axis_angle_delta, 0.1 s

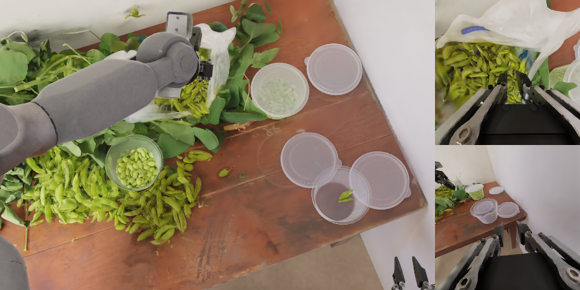R 232 -338 116, 87 0 -49, 0 -100 0, 30. L 638 37 64, 35 -15 -92, -15 -98 10, 19. Camera 103 6 1284, 29 -1 -96, -2 -100 0

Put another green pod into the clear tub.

right position: 0.0 0.0 0.0; gripper: 3.0
left position: 0.2 0.1 -0.7; rotation: 0.91 0.38 0.19 0.2; gripper: 1.9
